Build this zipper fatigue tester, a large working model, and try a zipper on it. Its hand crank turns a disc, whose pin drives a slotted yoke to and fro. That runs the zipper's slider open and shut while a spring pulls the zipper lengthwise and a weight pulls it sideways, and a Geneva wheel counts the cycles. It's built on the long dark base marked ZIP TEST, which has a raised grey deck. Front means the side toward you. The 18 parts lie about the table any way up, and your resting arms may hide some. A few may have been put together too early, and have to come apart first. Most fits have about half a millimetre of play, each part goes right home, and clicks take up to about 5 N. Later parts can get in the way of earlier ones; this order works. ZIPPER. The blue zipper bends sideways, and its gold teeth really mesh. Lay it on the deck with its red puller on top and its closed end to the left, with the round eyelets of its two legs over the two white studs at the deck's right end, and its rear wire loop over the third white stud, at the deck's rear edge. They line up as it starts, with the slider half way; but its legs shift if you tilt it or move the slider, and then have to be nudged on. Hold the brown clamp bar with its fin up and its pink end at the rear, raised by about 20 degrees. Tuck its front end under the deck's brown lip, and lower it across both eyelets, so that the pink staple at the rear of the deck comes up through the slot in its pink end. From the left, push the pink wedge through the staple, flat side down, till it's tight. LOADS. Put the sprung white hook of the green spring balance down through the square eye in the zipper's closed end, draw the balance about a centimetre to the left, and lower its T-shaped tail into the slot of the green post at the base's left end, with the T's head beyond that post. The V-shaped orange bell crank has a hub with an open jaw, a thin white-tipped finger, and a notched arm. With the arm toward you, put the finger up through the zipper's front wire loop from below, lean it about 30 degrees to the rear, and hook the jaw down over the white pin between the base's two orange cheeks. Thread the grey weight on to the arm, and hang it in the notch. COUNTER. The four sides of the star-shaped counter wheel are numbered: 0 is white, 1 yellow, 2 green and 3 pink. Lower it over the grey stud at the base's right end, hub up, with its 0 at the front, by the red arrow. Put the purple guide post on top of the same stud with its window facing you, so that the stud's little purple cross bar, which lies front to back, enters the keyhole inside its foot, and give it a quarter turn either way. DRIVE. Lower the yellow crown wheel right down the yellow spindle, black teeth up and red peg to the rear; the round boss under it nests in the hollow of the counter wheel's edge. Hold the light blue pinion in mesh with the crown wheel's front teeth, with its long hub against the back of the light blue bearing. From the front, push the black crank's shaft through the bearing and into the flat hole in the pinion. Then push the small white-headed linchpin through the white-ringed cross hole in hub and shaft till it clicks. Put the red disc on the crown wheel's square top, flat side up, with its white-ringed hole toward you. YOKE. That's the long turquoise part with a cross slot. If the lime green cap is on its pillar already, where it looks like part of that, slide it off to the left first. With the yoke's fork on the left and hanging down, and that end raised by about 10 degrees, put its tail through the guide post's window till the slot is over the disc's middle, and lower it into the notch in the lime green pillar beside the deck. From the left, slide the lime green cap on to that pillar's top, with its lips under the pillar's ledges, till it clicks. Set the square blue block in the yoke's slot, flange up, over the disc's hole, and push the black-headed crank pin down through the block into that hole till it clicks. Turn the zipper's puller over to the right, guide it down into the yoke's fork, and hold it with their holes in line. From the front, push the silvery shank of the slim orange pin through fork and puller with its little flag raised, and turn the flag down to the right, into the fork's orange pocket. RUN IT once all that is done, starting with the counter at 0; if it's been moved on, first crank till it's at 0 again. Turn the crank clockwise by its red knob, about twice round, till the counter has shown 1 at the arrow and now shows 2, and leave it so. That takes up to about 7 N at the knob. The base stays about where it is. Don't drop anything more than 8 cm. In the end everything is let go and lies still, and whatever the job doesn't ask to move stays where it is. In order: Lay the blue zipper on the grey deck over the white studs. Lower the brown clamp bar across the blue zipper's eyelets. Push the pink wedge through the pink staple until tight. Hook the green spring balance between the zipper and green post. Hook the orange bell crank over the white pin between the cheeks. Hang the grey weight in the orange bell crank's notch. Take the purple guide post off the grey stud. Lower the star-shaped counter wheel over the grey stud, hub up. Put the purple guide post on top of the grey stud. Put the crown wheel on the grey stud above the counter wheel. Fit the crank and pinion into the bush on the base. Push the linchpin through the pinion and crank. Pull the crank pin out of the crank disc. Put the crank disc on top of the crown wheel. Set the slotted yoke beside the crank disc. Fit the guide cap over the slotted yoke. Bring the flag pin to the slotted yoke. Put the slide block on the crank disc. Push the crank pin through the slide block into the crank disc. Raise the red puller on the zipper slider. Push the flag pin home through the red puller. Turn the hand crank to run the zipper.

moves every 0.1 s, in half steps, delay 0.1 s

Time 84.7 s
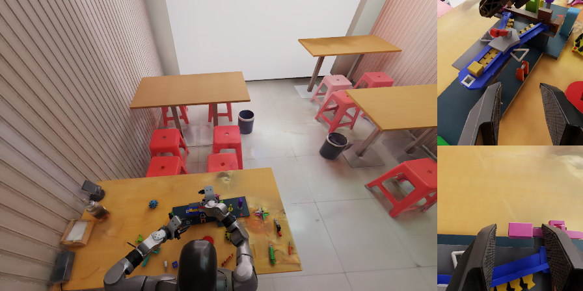C548 R475752376486566573598499519037e514724314 L452742338563549560566506425032e400703272

hold
R500494494
R503490488
R502478476
R504472468
R505468464
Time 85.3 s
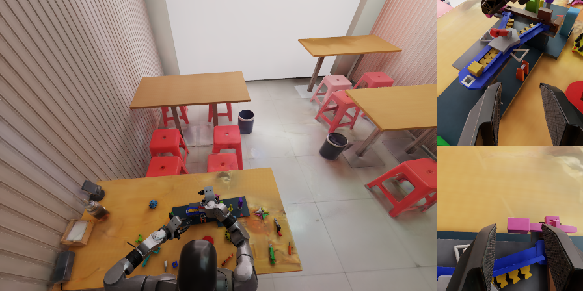C548 R476750374488566574598498518037e515724314 L452742338563549560566506425032e400703272

R505470466
R503482480
R501492490
hold
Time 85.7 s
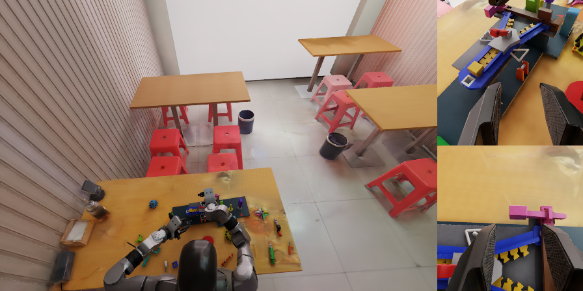C548 R477745369487566574598498519037e516726313 L452742338563549560566506425032e400703272

hold
hold
hold
R521490510512504497500 L489510519503502510468
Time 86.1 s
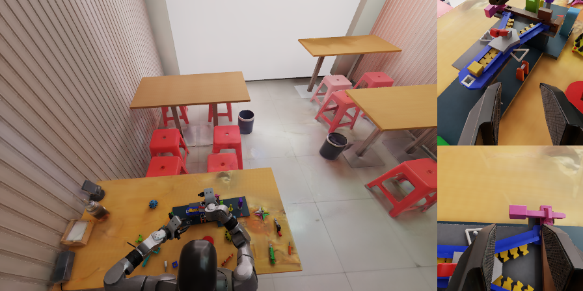C548 R477745369487566574598498519037e516726313 L452742338563549560566506425032e400704273

R541476519527510494500 L479520541507502519468
R563446547551508484500 L462528579510500533483
R571422567568502475500 L448532606509496543500
R567404569575490465500 L447518624509490543500
